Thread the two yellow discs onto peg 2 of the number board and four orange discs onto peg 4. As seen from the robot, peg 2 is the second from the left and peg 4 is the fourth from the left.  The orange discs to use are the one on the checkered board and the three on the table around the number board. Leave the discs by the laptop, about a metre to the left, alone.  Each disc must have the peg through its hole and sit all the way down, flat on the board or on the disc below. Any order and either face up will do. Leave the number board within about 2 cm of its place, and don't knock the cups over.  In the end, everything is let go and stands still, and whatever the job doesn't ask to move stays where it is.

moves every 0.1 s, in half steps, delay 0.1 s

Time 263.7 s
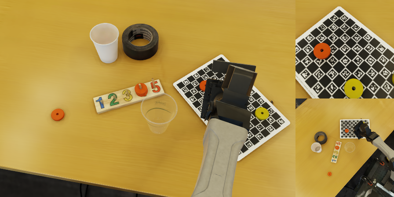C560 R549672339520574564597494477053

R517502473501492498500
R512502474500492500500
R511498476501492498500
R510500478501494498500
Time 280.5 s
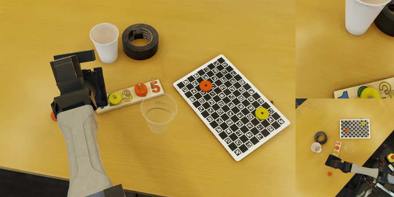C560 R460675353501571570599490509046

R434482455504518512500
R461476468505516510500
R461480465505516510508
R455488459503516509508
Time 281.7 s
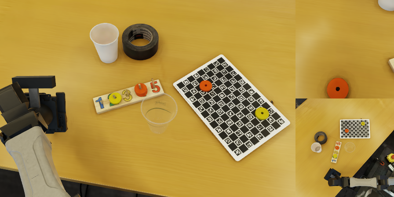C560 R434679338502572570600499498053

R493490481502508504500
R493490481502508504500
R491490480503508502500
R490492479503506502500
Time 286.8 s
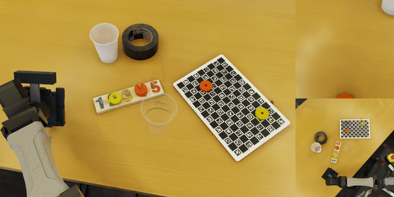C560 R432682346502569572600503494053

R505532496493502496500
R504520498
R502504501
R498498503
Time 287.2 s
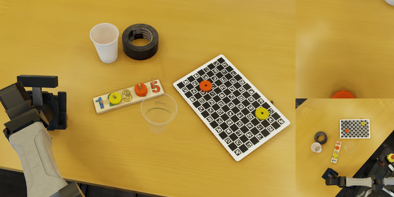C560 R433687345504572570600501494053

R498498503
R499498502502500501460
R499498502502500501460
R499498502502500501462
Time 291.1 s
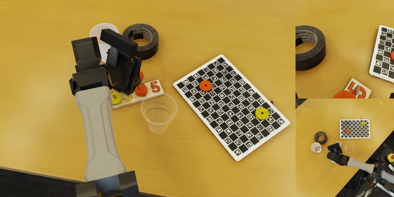C560 R490668366556554563578492438033

R510510492
R509496497
R508492498
R508492498
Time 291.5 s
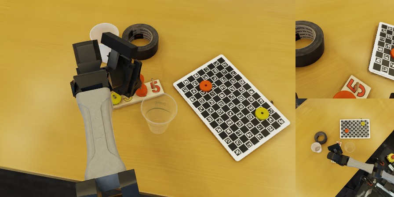C560 R491670365556555562578490438033

R508490498
R508492498
R508490498
R508490498
R506488499
R503490499
R498488499
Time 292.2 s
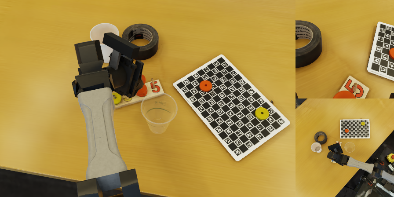C560 R492671365557555562577490438033

R498488499
R498488499
R498488499
R497488501
R497488501
R497488501
R499488502
R499492502
R499496502
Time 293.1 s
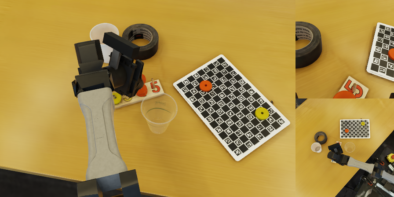C560 R492670365557555562577490437033

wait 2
R499504502499500502490
R497510501499502502490
R496510502
R498514503
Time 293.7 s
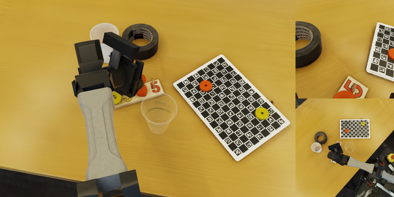C560 R492670364557555562577490437033

R497518505500504504490
R497520505
R497520505
R497524505
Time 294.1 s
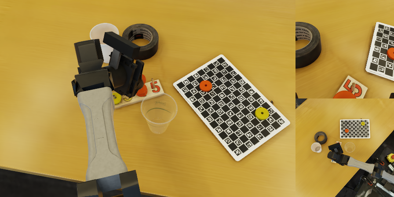C560 R492669364557555561577491437033

R497526505
R497526505
R497526505
R497526505
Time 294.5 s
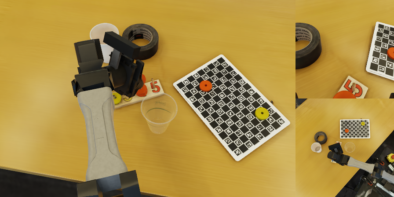C560 R492669364557555561577492436033

R498526503
R499528502
R498522499
R498512499
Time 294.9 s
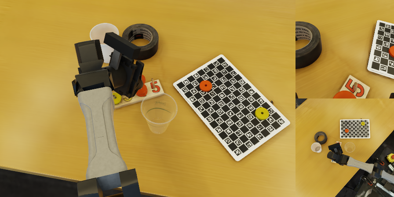C560 R491672365557555561576492436033

hold
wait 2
R498504499
R499506497501502503490
R499506497
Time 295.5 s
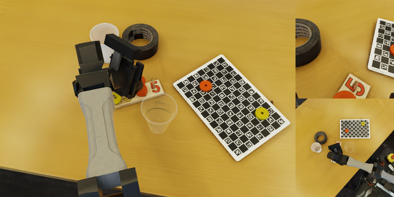C560 R491672365557556560576492436033

R499506497
R499506497
R499506497
R499506497
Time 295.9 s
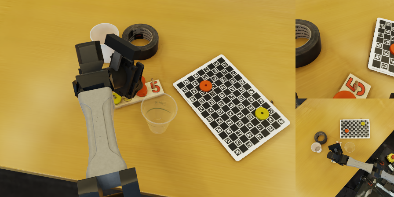C560 R491672365557556560576493435033

R499506497
R499506497
R499506497
R499506497
R499506497
R499506497
R499504497
hold
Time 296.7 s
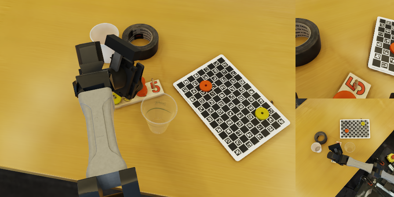C560 R491673365557556560576493435033

hold
R499496502
R499496502
R499494502
R502496501
R501494503
R500496500
R499496502
R500496500
R499496502
R500496500
R500496500
R500502500
R500508500
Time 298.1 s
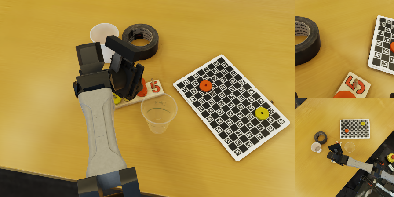C560 R491674365557556560576492435033

R501512498498500499490
R501510498
R501512498497500498490
R501516498
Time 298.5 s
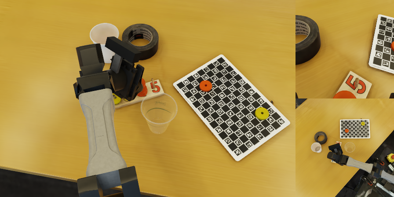C560 R491675365557556560576492435033

R501520498
R502524497494500498490
R502522497494500498490
R502522497494500498490
R502522497494500498490
R502522497494500498490
R502522497494500498490
R502522497494500498490
R501520498
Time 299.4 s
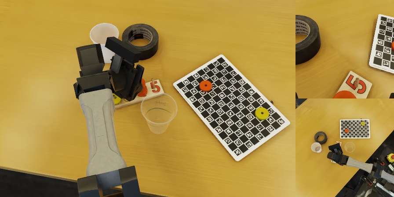C560 R491676365557557560576492435033

R501514498
R500504500
R501496503
R501494503
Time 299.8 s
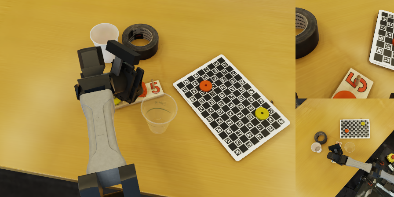C560 R491679364557558558576490435033

R499494502
R501494503
R501494503
R501494503
R499494502
R499494502
R499496502
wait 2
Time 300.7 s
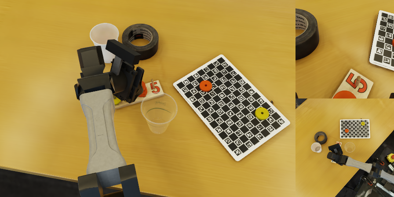C560 R491678364557558558576490435033

hold
hold
R500500500500500500514
R500500500500500500514
R500500500500500500513
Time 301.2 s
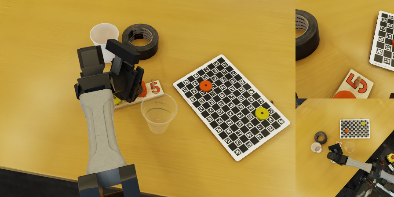C560 R491678364557558558576490435040

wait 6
R496478500504498500500
R490454501509498501500
R489418498515498503500
R491382499523500505500
R508344495529498507509
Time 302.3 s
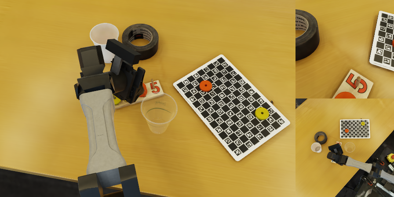C560 R491677364557558558576490435046

R506350499529498507509
R518336495531498508500
R541370491522492507500
R567398488513488506500
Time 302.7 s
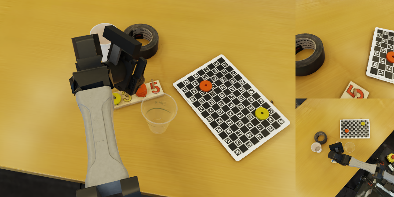C560 R491661365555552565577500436053

R586420484506486506500
R594450479499484502500
R585472479494480501500
R576484475491476499500
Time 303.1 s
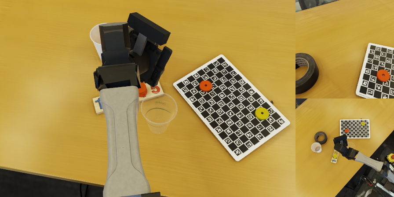C560 R506651365551552569579505439053

R574488474492474497500
R575486472495472497500
R574484469495472497500
R571492467495472497500
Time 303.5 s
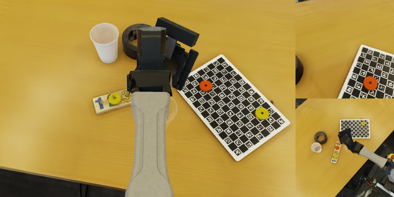C560 R520655362544556570584502446053

R567500467493472496500
R557506467493474496500
R532496476498480496500
R518498479497482498500
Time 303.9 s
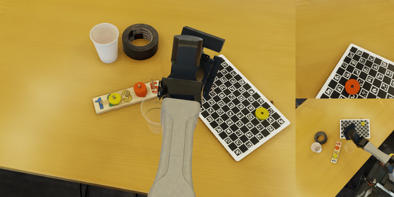C560 R533659359538559571589498454053

R512498481498484499500
R512502484498486499500
R519506481498492499500
R516500482499494497500
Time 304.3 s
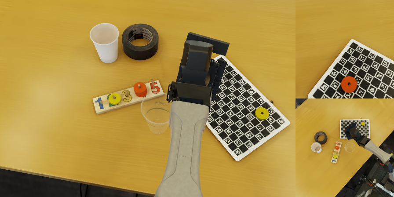C560 R535663358533561572592498460053

R510504485
R504506486498496499500
R504506486
R506508487497498501500
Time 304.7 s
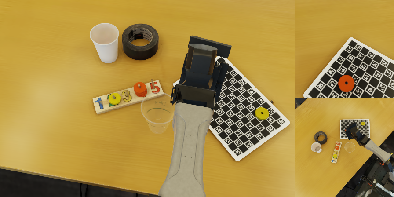C560 R536665357532562572592497462053

R509514487
R509514487
R506514487
R506512487
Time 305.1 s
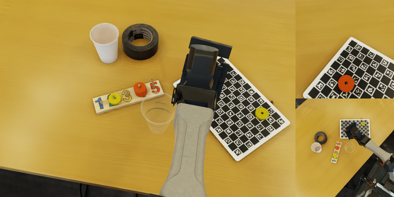C560 R537665357531562572593497462053

R505510489
R505510489
R505510489
R505506489
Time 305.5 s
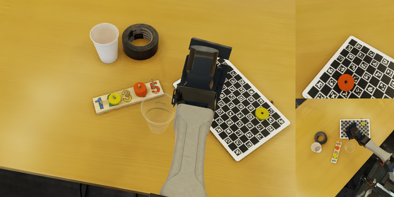C560 R537667357531563572593497462053

R504498493
R501490498
R500486500
R498486499
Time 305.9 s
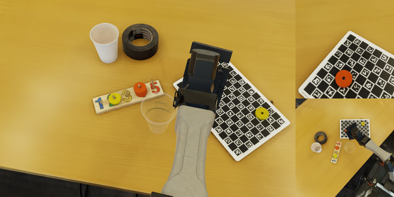C560 R537669355531564570593497462053

R498486499
R498486499
R498486499
R499488502
R499492502
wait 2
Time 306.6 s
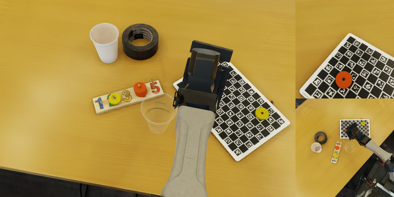C560 R537667355531563571593497462053

hold
R505492515503500499500
R511486531508500498500
R524478556515500495500
R535480575520500494500
R541530574510500495500
R540584564
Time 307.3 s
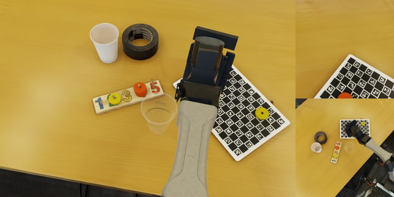C560 R540657364533552579593499462053

R530600543490498501500
R519608526486498503500
R513594518487498501500
R510572518492500502500
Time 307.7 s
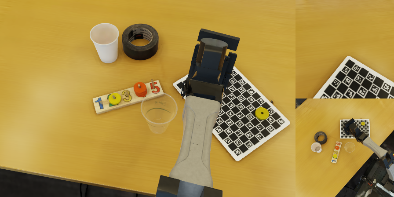C560 R544668369533554577593498463053

R507570514492500502500
R507570512491500503500
R508562510492500502500
R501562506489500502500
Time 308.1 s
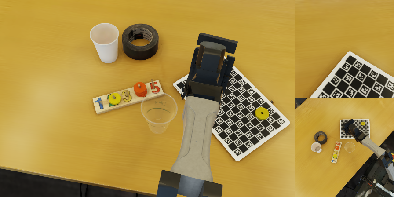C560 R544672370532556576593497463053

R499562502489500502500
R496562500489500502500
R494564498488500504500
R491570496486500503500
R487574494485500505500
R487578491483500504500
R489580491483502504500
R492578490483502504500
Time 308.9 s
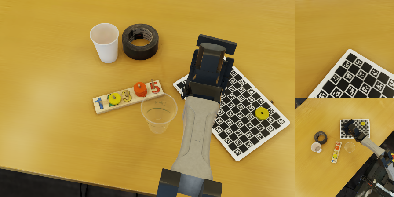C560 R544674369532557576593497463053

R491578492483500504500
R491576492485500505500
R490574494485500505500
R491574492485502505500
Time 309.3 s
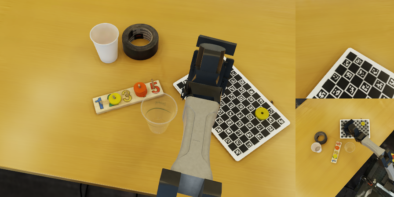C560 R544675369532558575593497463053

R493566493486502503500
R492544495492500502500
R493516500
R498496503
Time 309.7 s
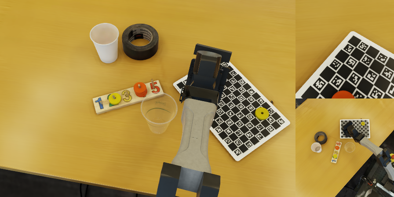C560 R543684368530563571593496464053

R498496503
R499496502
R499496502
R502496501
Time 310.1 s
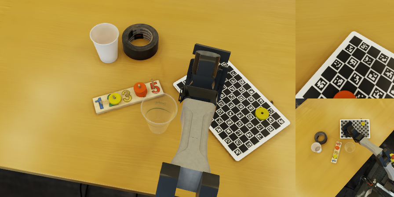C560 R542684368530563571593496464053

R503496499
R503496499
R503496499
R503496499
